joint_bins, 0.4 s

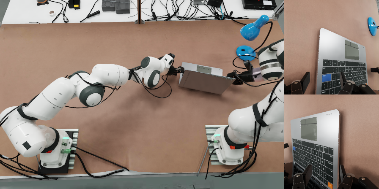R joints -15 18 -16 -143 61 121 -69, 383 -590 51, 17 69 -71, -17 -69 -71, 59. L joints -47 74 -23 -60 -15 175 -27, 454 -283 49, 19 -72 -66, -16 -69 71, 64. Camera -157 -4 1112, 39 -1 -92, -2 -100 0

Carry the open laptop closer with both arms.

128 132 130 129 131 129 125 172 123 137 132 143 129 123 124 186
